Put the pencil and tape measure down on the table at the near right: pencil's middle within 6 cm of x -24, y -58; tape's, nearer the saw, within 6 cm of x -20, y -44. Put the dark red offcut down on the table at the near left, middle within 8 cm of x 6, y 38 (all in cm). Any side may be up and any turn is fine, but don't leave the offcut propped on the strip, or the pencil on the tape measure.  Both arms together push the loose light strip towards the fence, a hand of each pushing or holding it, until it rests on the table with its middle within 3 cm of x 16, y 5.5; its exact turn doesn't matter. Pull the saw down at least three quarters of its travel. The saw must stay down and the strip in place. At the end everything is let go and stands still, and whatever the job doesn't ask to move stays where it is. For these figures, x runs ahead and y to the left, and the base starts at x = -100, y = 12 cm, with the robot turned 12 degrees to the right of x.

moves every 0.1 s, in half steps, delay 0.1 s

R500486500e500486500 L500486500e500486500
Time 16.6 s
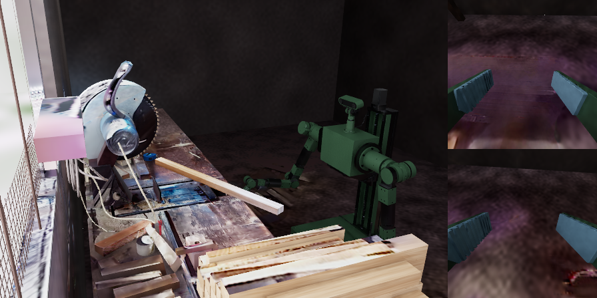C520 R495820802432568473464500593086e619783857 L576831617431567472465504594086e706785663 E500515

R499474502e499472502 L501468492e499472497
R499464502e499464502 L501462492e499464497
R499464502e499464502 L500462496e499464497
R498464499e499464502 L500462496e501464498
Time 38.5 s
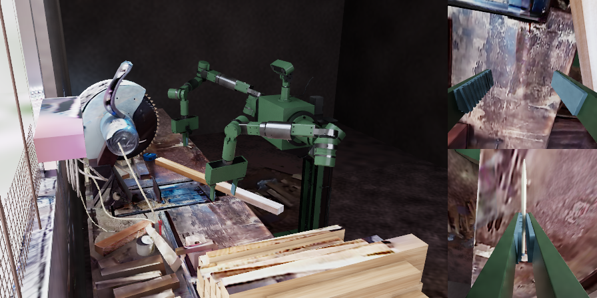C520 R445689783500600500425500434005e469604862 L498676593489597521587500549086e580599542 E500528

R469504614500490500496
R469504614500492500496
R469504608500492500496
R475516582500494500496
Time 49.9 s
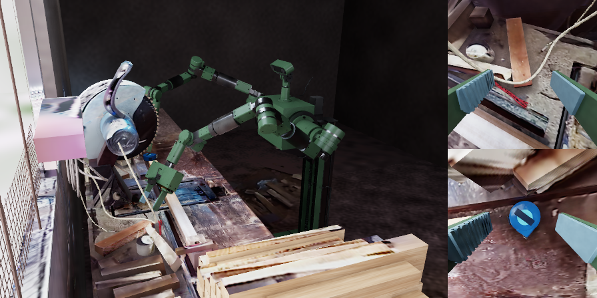C520 R399681746479598495481501598084e456591818 L425676569457576452427501568082e532588583 E500528

L431532444501488503500
L451526458
L470520477
L486508491
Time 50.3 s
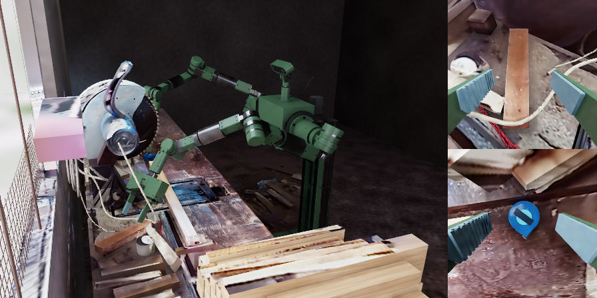C520 R399681746479598495481501598084e457591818 L415681560459576450423501564082e524598587 E500528

L496502499
hold
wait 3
R498510499 L501508492
R496520499 L501514485
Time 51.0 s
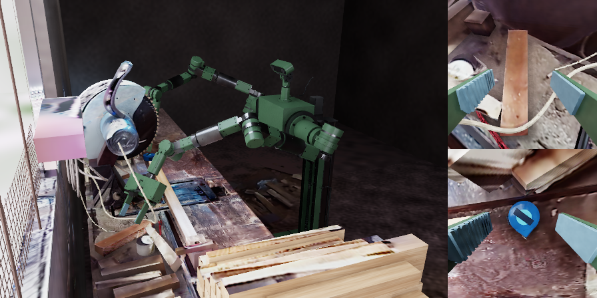C520 R399681746479598495481500598084e456591818 L414682559458576450423500564082e523601587 E500528

R494534498 L497528478
R494544500502498501500 L496538469
R497544501 L493544472
R500542500 L488544479
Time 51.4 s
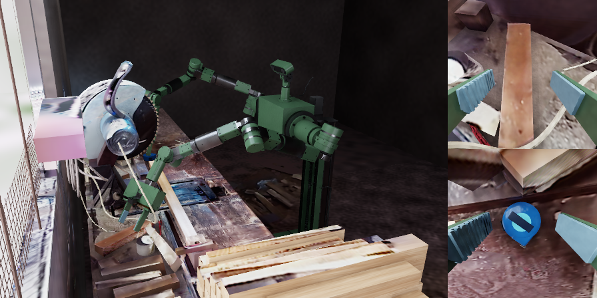C520 R398689747478598496481500598084e455594818 L413689554459576451423500564082e522606586 E500528

R501534498 L488536485500500500496
R502528501 L491526490
R500514500 L496512494
R500504500 L500504500
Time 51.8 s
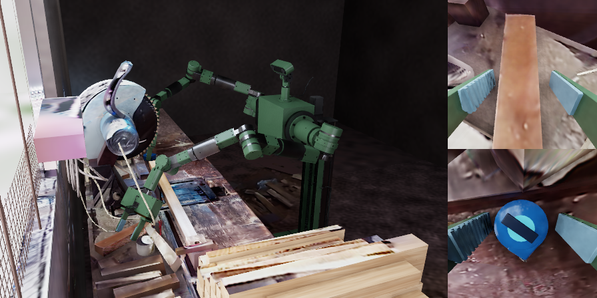C520 R398695747479598496480500598084e454597817 L411694552459576450423500564080e520611586 E500528

hold
hold
R500500500500500500460 L500500500500500500460
R500500500500500500460 L501500498500500500460
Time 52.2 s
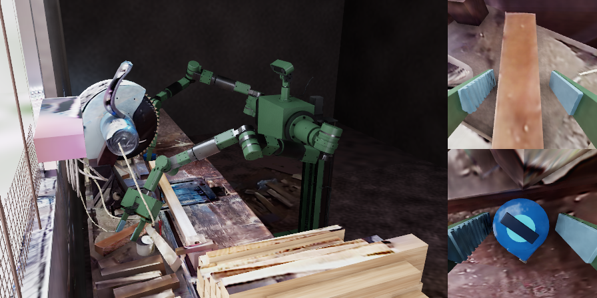C520 R398695746479598496480500598069e454597817 L411694552459576450423500564064e520611586 E500528

R500500500500500500460 L500500500500500500460
R500500500500500500460 L500500500500500500460
R501500498500500500460 L500500500500500500460
R500500500500500500460 L500500500500500500460
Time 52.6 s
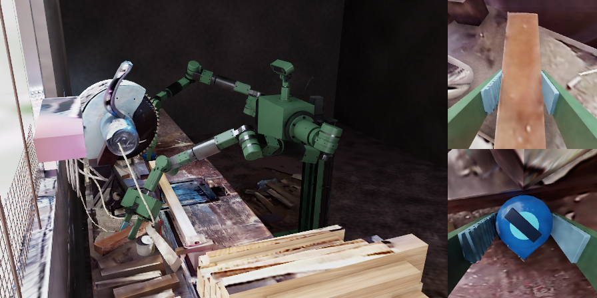C520 R398695747479598496480500598064e454597817 L411694552458576450423500564048e520612586 E500528

R500488500 L491500490
R502476501 L483498481
R516462510 L479496474
R529452519 L476492472
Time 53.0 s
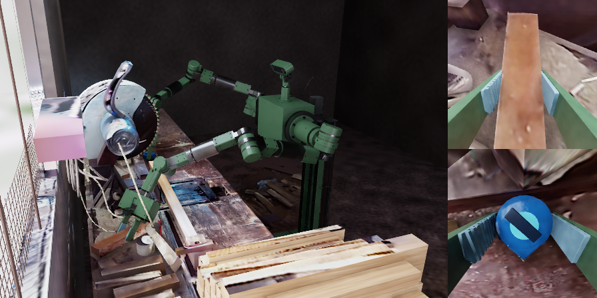C520 R399691747479598496480499598064e455594820 L409694548459576450423501564048e519614587 E500528

R556470539 L481468487500502500490
R580490556 L488446504
R593498568 L489436519500512500490
R596498570 L489438532500522500490
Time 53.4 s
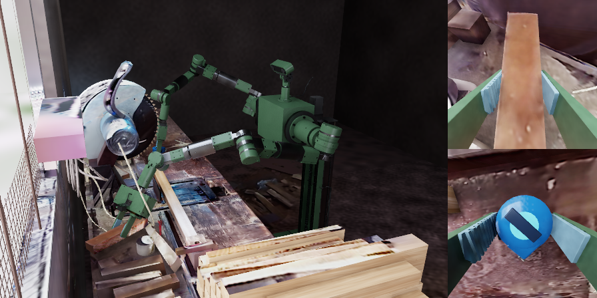C520 R415687757479598496480499598064e461588831 L406685548457576452426501567048e519613587 E500528

R600498571 L518458551500516500490
R600498571 L547478565
R595500567 L567484581
R588502563 L574484592
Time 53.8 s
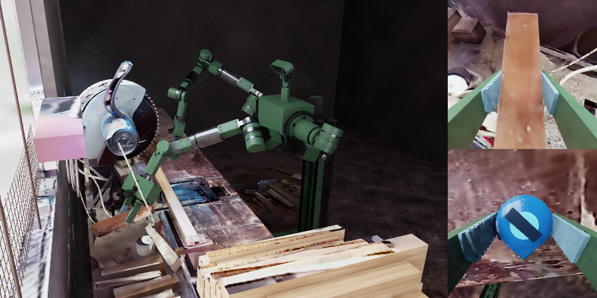C520 R437688772479598497480499598064e470584847 L414680562454577455431501572048e526599584 E500528

R563516545 L587486585497508501490
R541530529 L596486578497514501490e561436466
R520532515 L608490554500526500490e584452429
R509530505 L618492532500538500490
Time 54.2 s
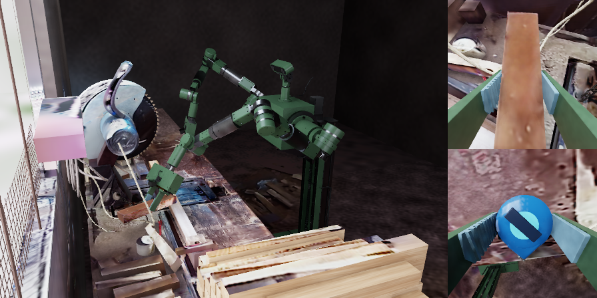C520 R447693780479598497480499598064e475584855 L433679580449577461440501580048e539586576 E500528

R502518501498500499523 L623492511499544502490
R500506500500500500523 L624494502501548503490
R500500500500500500517 L625496499502550501490
L626496501502548501490
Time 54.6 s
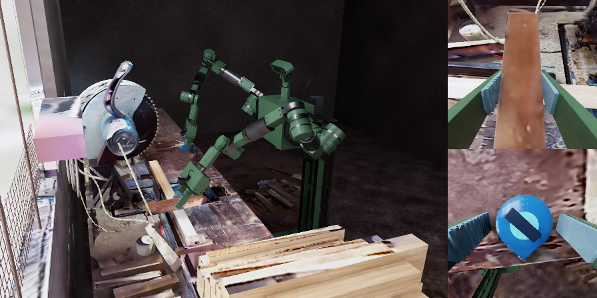C520 R447695780478598496481500598086e475585855 L461679581439577481472501596048e567586555 E500528

L626496501501548503490
L625496501501548503490
L620496501504546501490
L615496504504544501490
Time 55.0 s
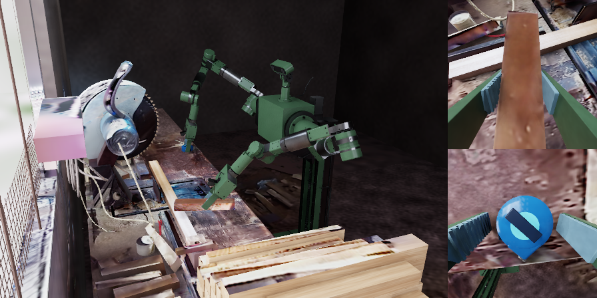C520 R447695780478598496481500598086e474585855 L487680582437578504509502600048e600599539 E500528

L581512505503530503490
L551528505505518504490e574636477
L525548502502508501490e532596488
L503556503
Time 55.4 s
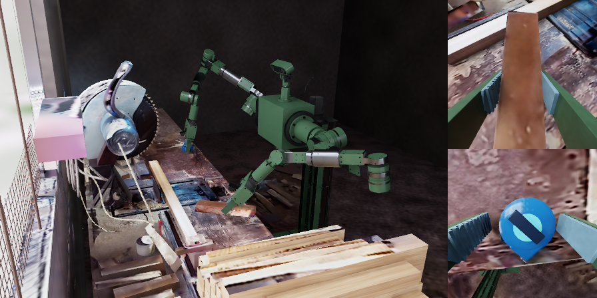C520 R446695779478598496480500598086e474585855 L501686582438577516525500597048e620619534 E500528

L502552501
L502538501
L500516500500502500523
L500506500500502500524
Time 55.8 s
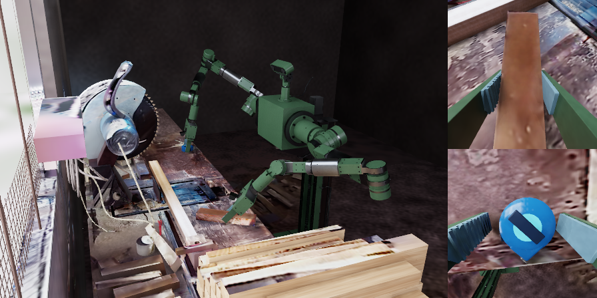C520 R446695779478598496480500598086e474585855 L502694583439577516526500597052e619624533 E500528

L498500499502500501518
hold
hold
hold
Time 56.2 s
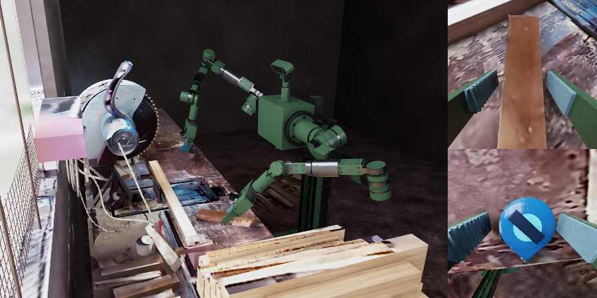C520 R446695779478598496480500598086e474585855 L501693582438577516526500597071e620624533 E500528

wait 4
R500488500 L502486501
R499476502 L504474499
R500448500 L510442497
R498424499 L511418498
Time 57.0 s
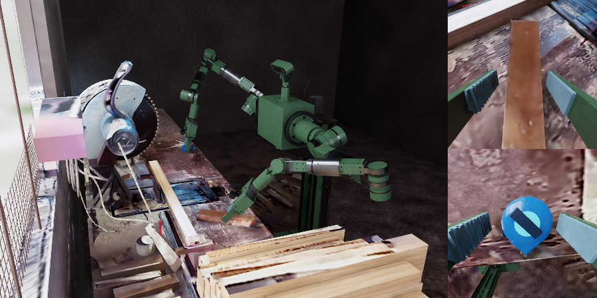C520 R447690779479598496480500598086e476583856 L502688582439577516525500597071e621623533 E500528

R498414499 L492392506497502508500
R498414499 L473380512495506513500
R498438499 L455382520494510517500
R500462500 L443388524493510519500
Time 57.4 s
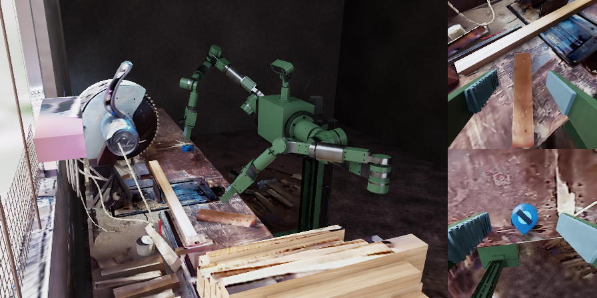C520 R446673778478597495480500598086e482579859 L497665584433572518529504596071e621613536 E500528

R500482500 L440390526493510521506
R498494499 L440390528493512521506
L440392528493512519500
L440392528493510519500
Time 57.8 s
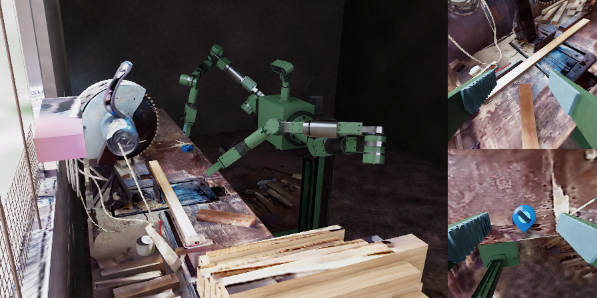C520 R447671779479598496480500598086e483578859 L484641590424562520536514592076e615593541 E500528

L438394527493510519500
L437394529493512519500
L438396531495510520506
L438398533495510520506
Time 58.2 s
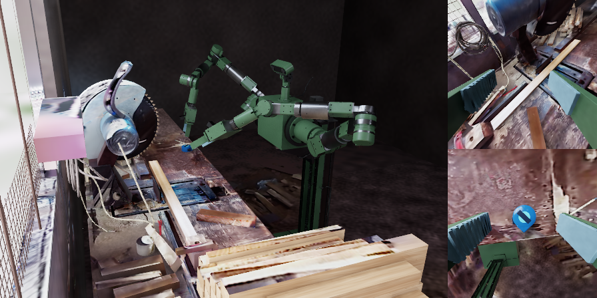C520 R447671779479598496480500598086e483578859 L471618596418551524540523589080e608581547 E500528

L433398534494510517500
L432400536494510517500
L432404538494510517500
L429404539496510518500
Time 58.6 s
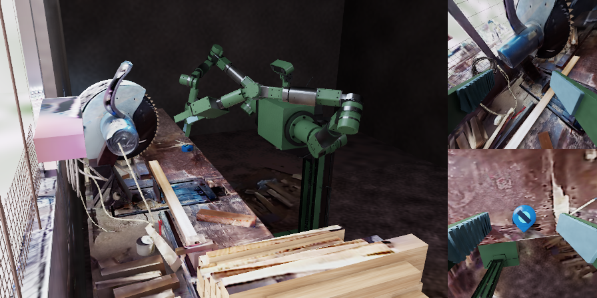C520 R447671779479598496480500598086e483578859 L457596602413541528543534584082e597574553 E500528

L426408542497510516500
L425412544495510515500
L423416549495508513500
L420418553497508514500
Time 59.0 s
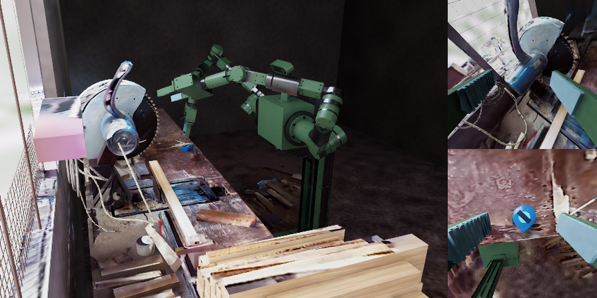C520 R447671779479598496480500598086e483578859 L441576611411531532543542580082e582571559 E500528

L420420554495510513500e408500540
L418422554495508513500
L418440552499506510500
L419456550497506508500
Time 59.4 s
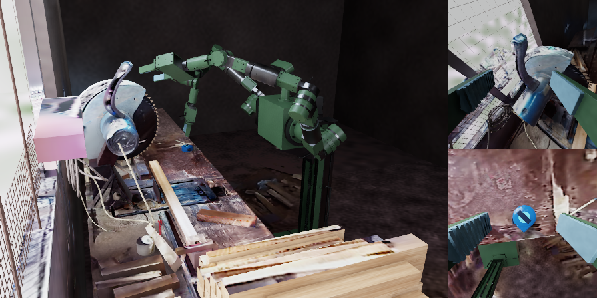C520 R447671779479598496480500598086e483578859 L424559622410523537543549576082e563570569 E500528

L416486545
L417510543
L430520537
L440520528
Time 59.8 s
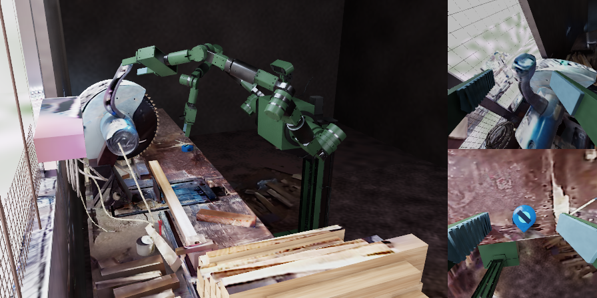C520 R447671779479598496480500598086e483578859 L407558629410522537543550575082e548572580 E500528

L457512521
L469512517
L484506509500500500460
L497502503500500500460
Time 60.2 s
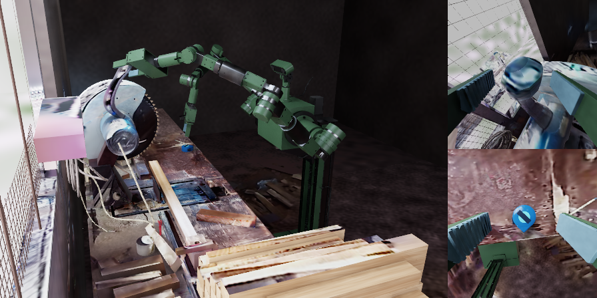C520 R447671779479598496480500598086e483578859 L400560633410522538544550575067e541575585 E500528

L500500500500500500460e498508495
L500500500500500500460e496508494
L500502500500500500460
L500500500500500500460
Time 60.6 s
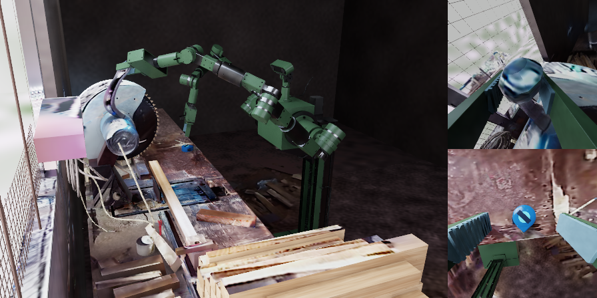C520 R447671779479598496480500598086e483578859 L401560633410522538544550575042e540576585 E500528

L500500500500500500460
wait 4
L511504504499502504490
L521508507498502506490
L542516515496502511490
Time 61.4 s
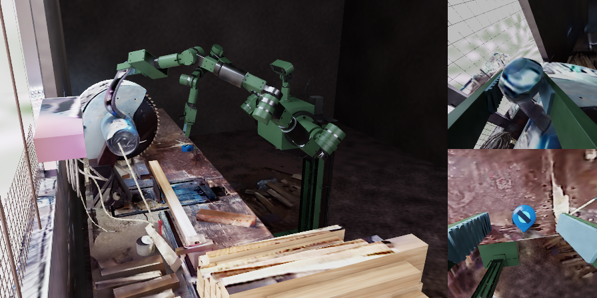C520 R447671779479598496480500598086e483578859 L402560634410520538543551575042e544574582 E500528

L559522520495500515490
L569526520492500516490
L571530522492500518490
L569532522492500518490
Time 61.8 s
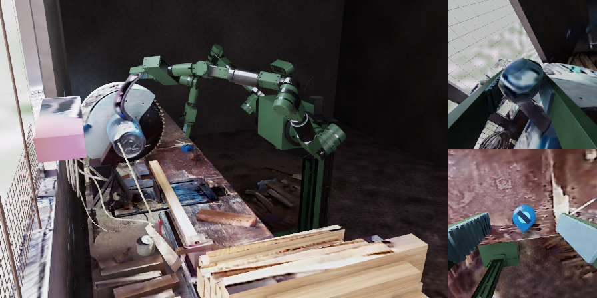C520 R447671779479598496480500598086e483578859 L415565638408509538536558573042e559562584 E500528

L571530523492502518490e585386644
L568534524492500518490
L564538522492498516490
L562542524492500516490
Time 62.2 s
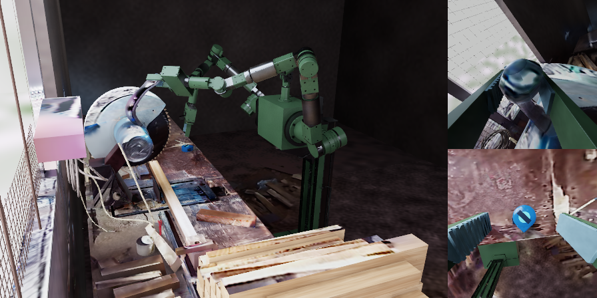C520 R447671779479598496480500598086e483578859 L429574643408500538529566569042e573544606 E500528

L560544521494500517490
L557546520494500517490
L554548521495500515490
L539536516496500511490
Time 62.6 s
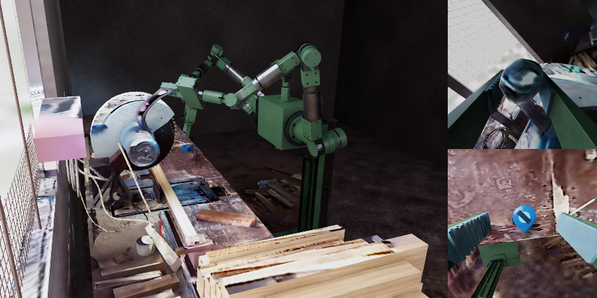C520 R447671779479598496480500598086e483578859 L442583648408490539520573566042e575541617 E500528

L525526509497500508490
L511514504499500504529
L504504501498500499529
L500500500500500500523
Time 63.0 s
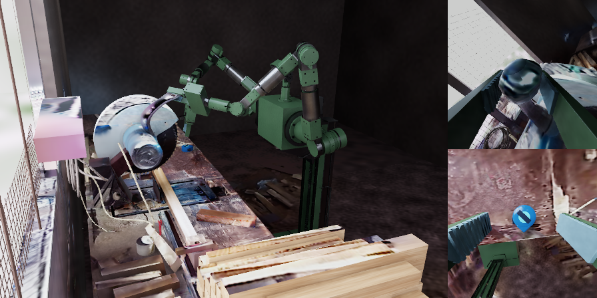C520 R447671779479598496480500598086e483578859 L445587649409488539518574565067e574541619 E500528

hold
hold
hold
hold
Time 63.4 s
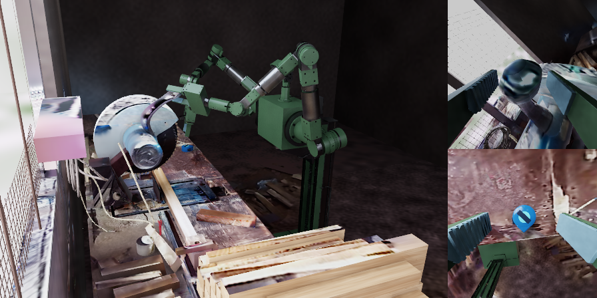C520 R447671779479598496480500598086e483578859 L445586649409487539517574565071e574540619 E500528

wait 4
L510502497
L517502493
L538504483498500499508
L555506477499498497508
L562506475500498500508
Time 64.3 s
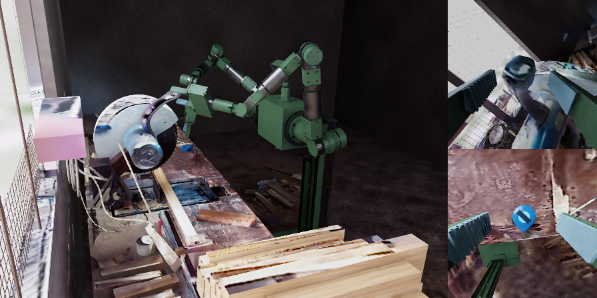C520 R447671779479598496480500598086e483578860 L452588646408489538518574565078e579539616 E500528

L562504475500500500506
L545504482
L527500488
L510500495
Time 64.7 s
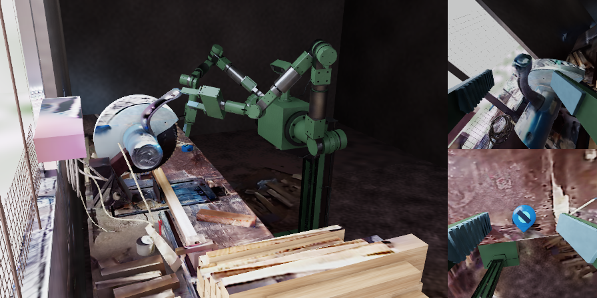C520 R447671779479598496480500598086e483578859 L461589642408489538518574565084e587538612 E500528

L503498499
hold
hold
hold
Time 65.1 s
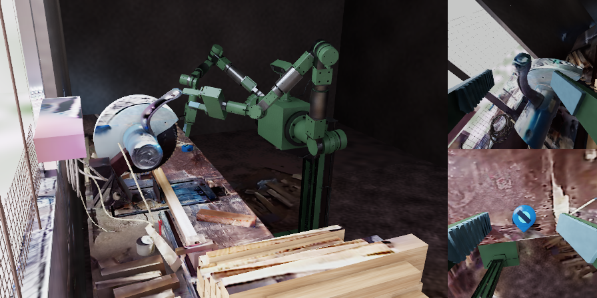C520 R447671779479598496480500598086e483578859 L462589642408489538518574565084e587538612 E500528

hold
hold
hold
hold
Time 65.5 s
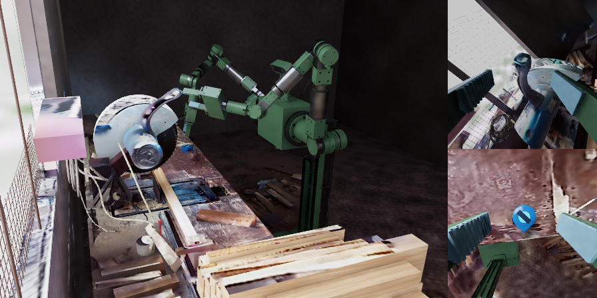C520 R447671779479598496480500598086e483578859 L462589642408489538518574565084e587538612 E500528

hold
hold
hold
hold
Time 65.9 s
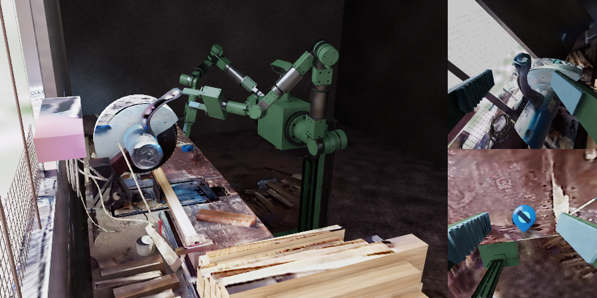C520 R447671779479598496480500598086e483578859 L462589642408489538518574565084e587538612 E500528

hold
hold
hold
hold
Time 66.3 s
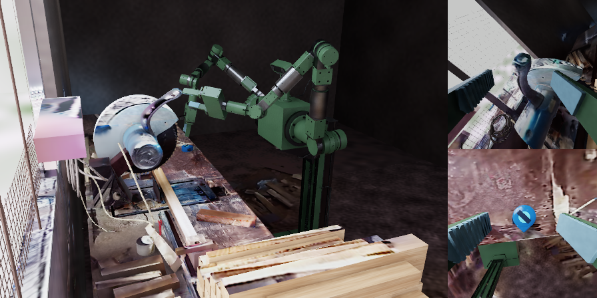C520 R447671779479598496480500598086e483578859 L462589642408489538518574565084e587538612 E500528

done
